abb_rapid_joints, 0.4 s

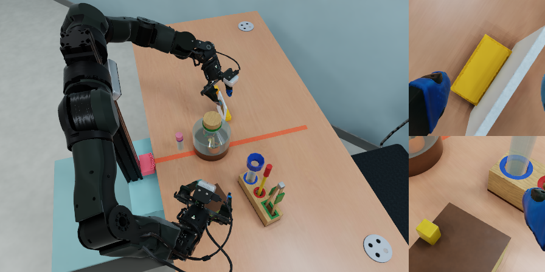R joints 3 75 -55 75 38 26 48, 240 -243 172, 63 69 -34, 74 -67 0, 80. L joints -53 -32 69 47 -46 -38 30, 395 134 103, 29 -42 -86, -84 -54 -1, 53. Camera 122 -561 922, 15 55 -82, 96 -27 0
T_ROB_R: MoveAbsJ [2.6,74.9,-55.5,75.4,38.5,25.7,48.2], vmax, fine, tool0;
T_ROB_R: g_MoveTo 80.0;
T_ROB_L: MoveAbsJ [-52.5,-31.6,69.2,47.1,-46.1,-38.0,29.6], vmax, fine, tool0;
T_ROB_L: g_MoveTo 52.7;

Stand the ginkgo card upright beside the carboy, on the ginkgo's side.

T_ROB_R: g_MoveTo 80.8;
T_ROB_L: MoveAbsJ [-51.9,-29.7,69.9,43.5,-44.7,-38.8,27.0], vmax, fine, tool0;
T_ROB_L: g_MoveTo 12.4;
